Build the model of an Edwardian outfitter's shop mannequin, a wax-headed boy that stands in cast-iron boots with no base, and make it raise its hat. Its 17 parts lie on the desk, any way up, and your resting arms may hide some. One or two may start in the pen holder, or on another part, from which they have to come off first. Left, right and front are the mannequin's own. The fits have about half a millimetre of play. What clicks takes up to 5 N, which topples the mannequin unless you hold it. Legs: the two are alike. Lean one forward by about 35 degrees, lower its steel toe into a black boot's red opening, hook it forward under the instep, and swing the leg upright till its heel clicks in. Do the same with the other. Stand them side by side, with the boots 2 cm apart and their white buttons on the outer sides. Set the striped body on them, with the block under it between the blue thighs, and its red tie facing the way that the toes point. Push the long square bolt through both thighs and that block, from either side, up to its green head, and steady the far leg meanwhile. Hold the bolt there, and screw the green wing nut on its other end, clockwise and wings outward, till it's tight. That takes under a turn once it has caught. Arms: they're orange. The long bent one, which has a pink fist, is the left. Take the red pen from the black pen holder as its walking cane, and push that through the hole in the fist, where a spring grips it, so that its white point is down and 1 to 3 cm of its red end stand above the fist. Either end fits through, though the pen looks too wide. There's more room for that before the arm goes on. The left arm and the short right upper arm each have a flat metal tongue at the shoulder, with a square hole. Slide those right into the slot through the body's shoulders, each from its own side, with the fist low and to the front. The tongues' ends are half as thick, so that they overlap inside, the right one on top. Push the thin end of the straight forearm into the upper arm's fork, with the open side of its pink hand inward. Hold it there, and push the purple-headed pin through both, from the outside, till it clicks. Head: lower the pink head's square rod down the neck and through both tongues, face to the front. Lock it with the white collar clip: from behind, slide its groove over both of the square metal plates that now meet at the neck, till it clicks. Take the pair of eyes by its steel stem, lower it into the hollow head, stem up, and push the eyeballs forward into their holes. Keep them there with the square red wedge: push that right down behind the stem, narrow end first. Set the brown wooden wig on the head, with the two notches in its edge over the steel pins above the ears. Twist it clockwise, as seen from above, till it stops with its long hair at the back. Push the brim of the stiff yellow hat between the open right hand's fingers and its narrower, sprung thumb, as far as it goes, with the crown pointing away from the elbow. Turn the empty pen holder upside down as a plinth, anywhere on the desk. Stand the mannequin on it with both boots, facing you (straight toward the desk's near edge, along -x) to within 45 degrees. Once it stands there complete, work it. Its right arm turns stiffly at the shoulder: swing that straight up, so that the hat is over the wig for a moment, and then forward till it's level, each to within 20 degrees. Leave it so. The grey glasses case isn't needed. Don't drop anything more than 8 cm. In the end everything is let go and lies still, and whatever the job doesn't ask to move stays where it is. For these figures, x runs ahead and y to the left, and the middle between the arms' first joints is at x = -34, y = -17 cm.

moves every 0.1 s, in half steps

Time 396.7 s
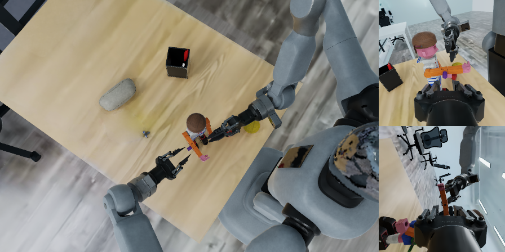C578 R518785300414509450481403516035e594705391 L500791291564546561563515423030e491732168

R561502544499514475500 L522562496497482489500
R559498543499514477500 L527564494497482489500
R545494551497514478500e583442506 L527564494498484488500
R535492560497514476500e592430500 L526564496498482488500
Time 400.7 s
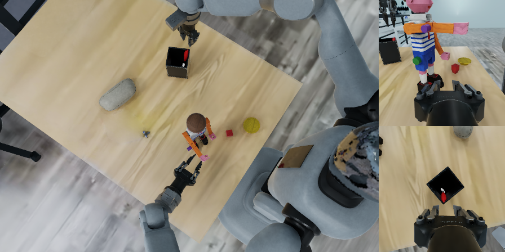C578 R497796398494600501434496575035e572676369 L511819290551537577583500444030e497738163

R500522500e492526509
R501518502501502496500e497524511
R500516500
R498514501499502498500
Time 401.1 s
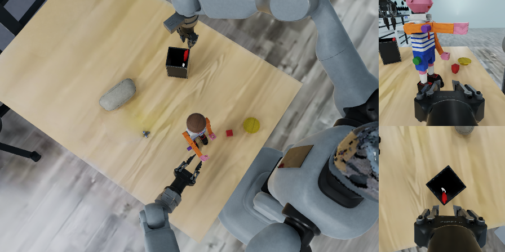C578 R497800398497600501435497576035e571679370 L511819290551537577583500444030e497738163

R501514502499504496500
R500514500
R498512501
R501506502
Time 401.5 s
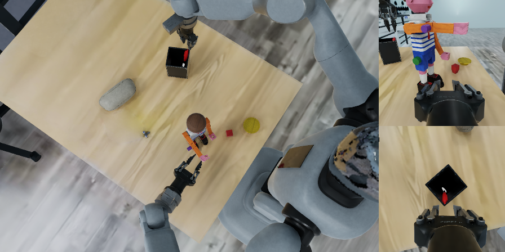C578 R497802398499600500436499577035e570681370 L511819290551537577583500444030e497738163

hold
hold
hold
R501512502500502500485
R502522499498504501485
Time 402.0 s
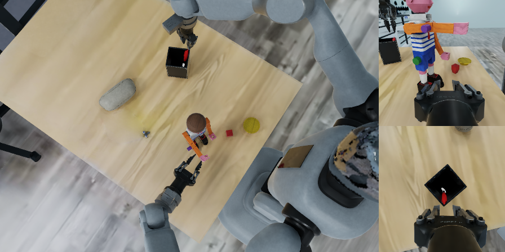C578 R496803398498600500436499577027e570682370 L511819290551537577583500444030e497738163

R504526499498506501489
R504514501
R504512499
R502512499498502501500
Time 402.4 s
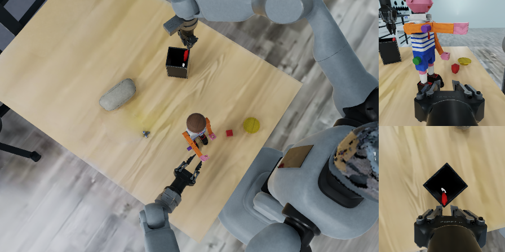C578 R497806399498600500438499579021e570684371 L511819290551537577583500444030e497738163

R503514497e510512514
R504514499499502502500e511512516
R501514498497504503500
R503514497
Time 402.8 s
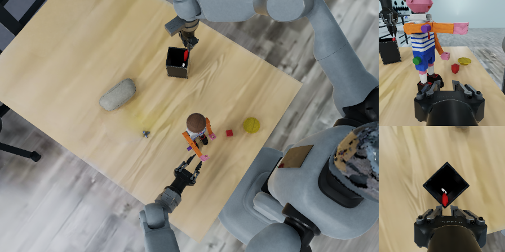C578 R497809398497600499440499580021e571686373 L511819290551537577583500444030e497738163

R502508499
hold
hold
hold
R500500500500500500480
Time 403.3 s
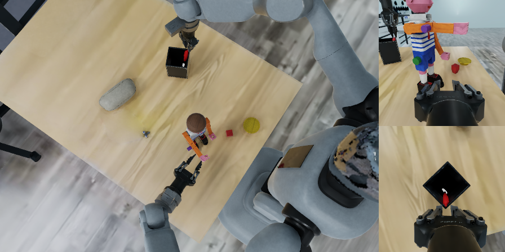C578 R497809398497600499440499580017e571686373 L511819290551537577583500444030e497738163

R500500500500500500480
R500500500500500500488
R500500500500500500493
R500500500500500500493
R500500500500500500493
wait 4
R492500494506500492493
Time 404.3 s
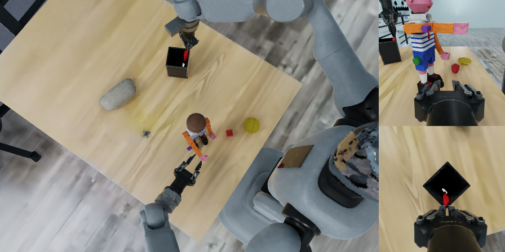C578 R497809398498600499440499580008e570686373 L511819290551537577583500444030e497738163

R486498488511500486493
R480498483512498486493
R490500495508500491493
R493500498506500492493
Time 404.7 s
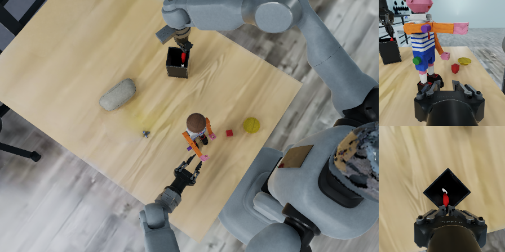C578 R494809396505600505440499580008e563688367 L511819290551537577583500444030e497738163

R495500497508500491493
R489500493508500491493
R489500493508500491493
R490498495508500491493
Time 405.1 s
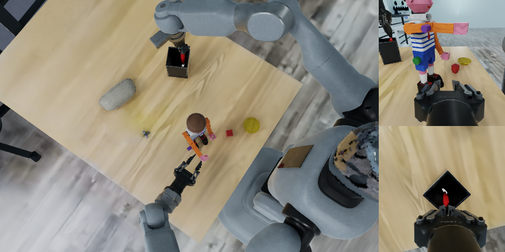C578 R493809394511599510440499580008e558690363 L511819290551537577583500444030e497738163

R493498496506498492493
R496500499503498495493
hold
hold
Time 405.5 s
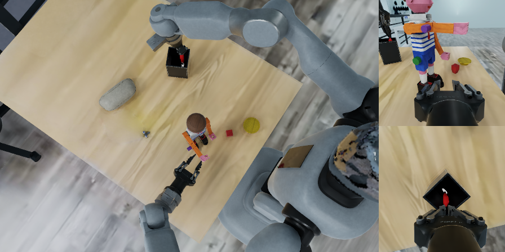C578 R492809394514598511440499580008e556692360 L511819290551537577583500444030e497738163

hold
R501500502502500499509
hold
hold
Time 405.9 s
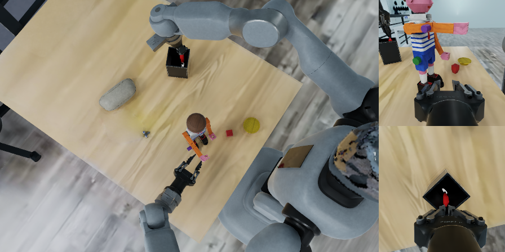C578 R492809394514598512440499580008e555692360 L511819290551537577583500444030e497738163

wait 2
R500504500
R500510500
R502512499
R501516498
R505520494
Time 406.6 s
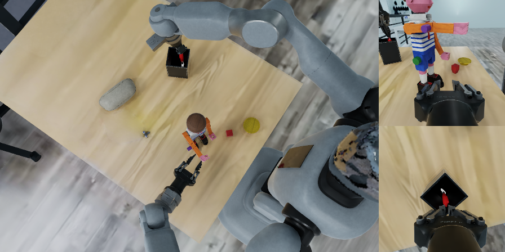C578 R491809395513598513440497580008e555692360 L511819290551537577583500444030e497738163

R507522494
R508520491
R509518489
R509516489497500497509
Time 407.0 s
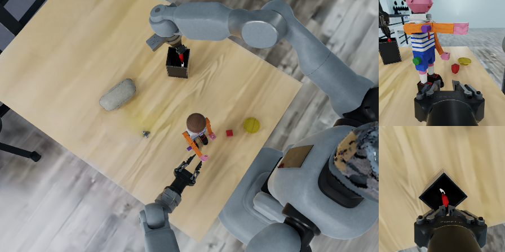C578 R491810396513598514440497580009e555693360 L511819290551537577583500444030e497738163

R507514489
R508514491e505508509
R507510494e505506509
R504508493
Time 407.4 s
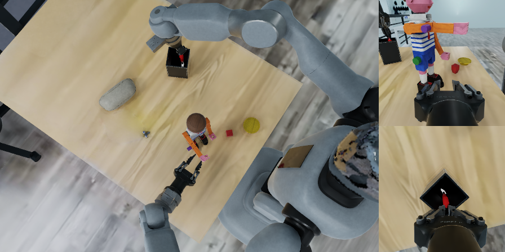C578 R491811395514598513440498580009e555694361 L511819290551537577583500444030e497738163

R505508494
R505506494
R503504495
R503504495
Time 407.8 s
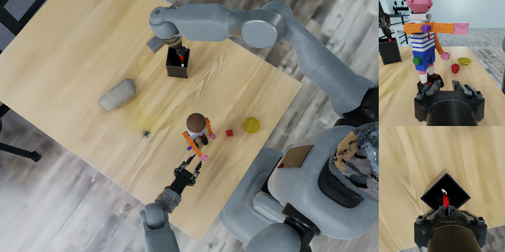C578 R492811395514598513440498580009e555694361 L511819290551537577583500444030e497738163

R501504498
R501502498
R501502498
R503504497
R501504498
R501502498
R501502498
R503502497
R501502498
R501502498498500501490
hold
R501502498498500501493
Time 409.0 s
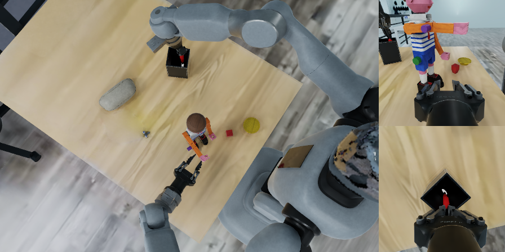C578 R492811395514598513440498580008e555694361 L511819290551537577583500444030e497738163

R501502498500500500493
R501502498500500500493
hold
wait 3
R499484496
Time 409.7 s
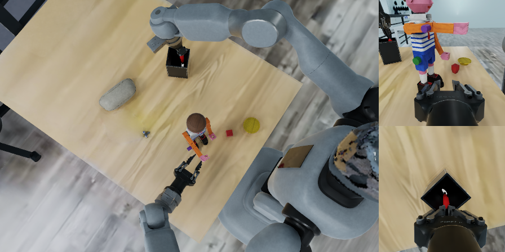C578 R492811394514598513440498580008e556693361 L511819290551537577583500444030e497738163

R499466496
R495424497
R491392498
R488376502
